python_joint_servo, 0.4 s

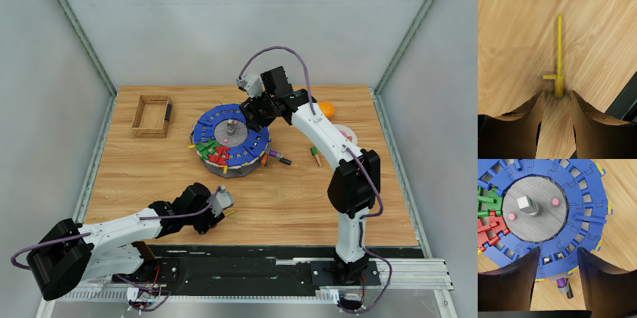R joints 27 113 110 -43 -16 -17, 439 -28 190, 44 54 -72, 78 -63 0, 49. L joints -49 65 23 -11 6 10, 156 109 19, 30 -52 -80, -87 -50 0, 33. Camera -142 -3 941, 50 2 -86, 2 -100 -2
right.servo_j([0.477, 1.980, 1.912, -0.746, -0.275, -0.290])
right.gripper.move(0.049)
left.servo_j([-0.855, 1.137, 0.408, -0.198, 0.111, 0.175])
left.gripper.move(0.033)

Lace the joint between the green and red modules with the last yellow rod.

right.servo_j([0.477, 1.980, 1.913, -0.746, -0.276, -0.290])
right.gripper.move(0.050)
left.servo_j([-0.860, 1.148, 0.402, -0.168, 0.114, 0.179])
left.gripper.move(0.034)
